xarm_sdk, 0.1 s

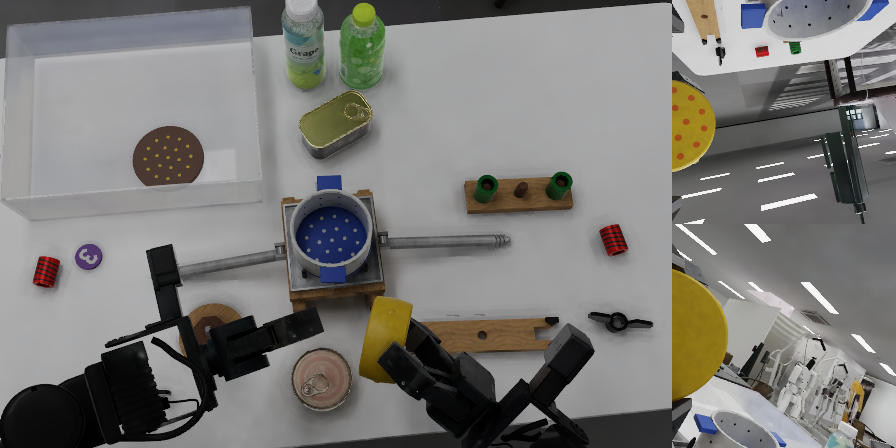R 384 -46 212, 63 75 20, 50 -18 -85, 88. L 405 17 206, 32 -95 -4, -17 -10 98, 106. Camera 217 14 1034, 33 -1 -94, -3 -100 0
right.set_servo_cartesian([384.2, -45.7, 212.5, -76.4, -29.2, -46.6])
right.set_gripper_position(704)
left.set_servo_cartesian([405.2, 17.2, 206.3, 92.5, -11.0, 18.3])
left.set_gripper_position(848)

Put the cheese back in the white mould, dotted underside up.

right.set_servo_cartesian([384.3, -46.2, 212.2, -76.3, -29.2, -46.6])
right.set_gripper_position(624)
left.set_servo_cartesian([385.5, 18.7, 205.3, 84.9, -3.5, 19.3])
left.set_gripper_position(850)
